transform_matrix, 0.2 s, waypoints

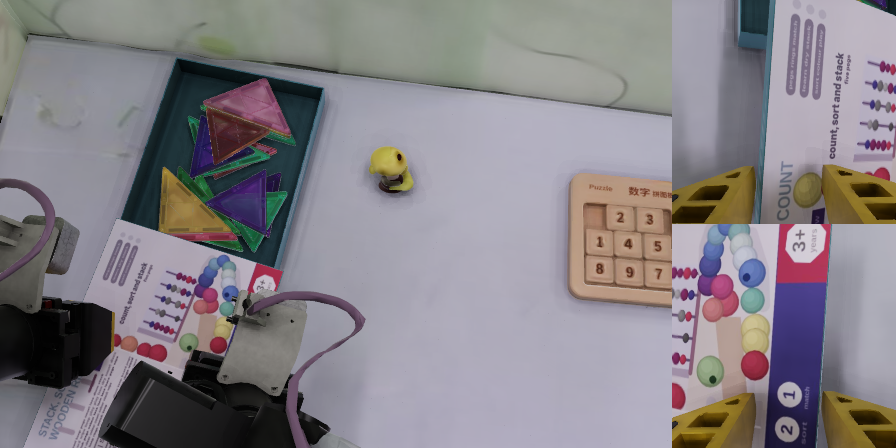R 185 105 70, 51 23 -83, -7 -95 -30, 34. L 211 243 86, 41 -31 -86, -8 -95 31, 34. Camera 56 -2 817, 35 4 -94, 11 -99 0
right matrix: 0.855 -0.073 0.513 0.185 -0.216 -0.950 0.226 0.105 0.471 -0.304 -0.828 0.070; gripper: 0.034
left matrix: 0.910 -0.080 0.407 0.211 0.057 -0.948 -0.312 0.243 0.411 0.307 -0.859 0.086; gripper: 0.034

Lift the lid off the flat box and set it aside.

right matrix: 0.839 -0.099 0.534 0.162 -0.290 -0.913 0.286 0.118 0.460 -0.395 -0.796 0.069
left matrix: 0.931 -0.111 0.348 0.174 0.045 -0.911 -0.411 0.226 0.363 0.398 -0.843 0.062
